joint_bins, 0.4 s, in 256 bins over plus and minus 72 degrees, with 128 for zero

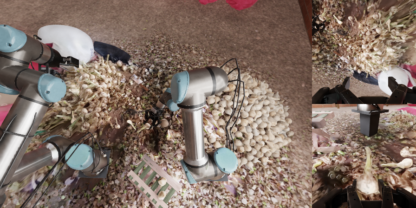R joints 106 -51 120 -127 -49 -314, 286 50 55, -56 52 -64, 68 73 0, 51. L joints 72 -126 111 -103 -81 -17, 377 412 579, 50 1 -87, -1 100 0, 87. Camera -142 -22 1130, 50 1 -87, 2 -100 0

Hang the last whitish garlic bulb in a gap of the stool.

127 121 128 134 127 128 35 128 128 128 128 128 128 255
